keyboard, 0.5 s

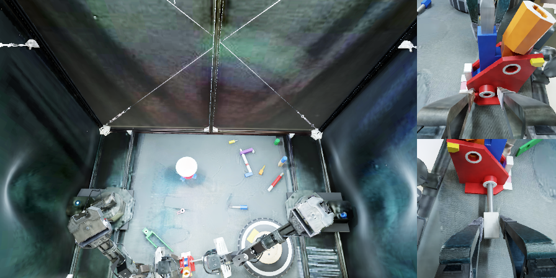R 12 1205 2, -74 66 -8, -21 -12 97, 20. L -99 1214 -17, 84 53 12, 15 0 -99, 28. Camera 1238, 2 90 44, 100 -2 0

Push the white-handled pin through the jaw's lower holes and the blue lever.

R> a9 s1 e1 x5 L> r1 s1
